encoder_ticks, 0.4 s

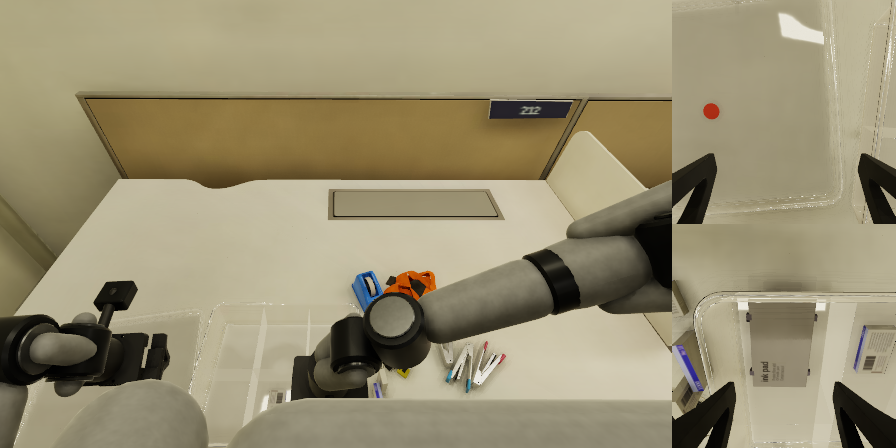R joints -54 22 -101 -116 -49 9 -70, 238 71 93, 0 2 -100, -1 100 2, 61. L joints 46 43 57 -146 65 86 3, 287 383 118, 35 4 -94, 7 -100 -1, 89. Torso joints 681. Base. Camera 65 60 653, 71 0 -70, 0 -100 0
1437,2299,904,728,1487,2152,1251,61,2576,2537,2699,385,2784,3023,2087,89,681,0,0,2048

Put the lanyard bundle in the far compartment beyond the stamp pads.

1398,2395,958,653,1552,2222,1232,90,2576,2537,2699,385,2784,3023,2087,89,681,0,0,2048
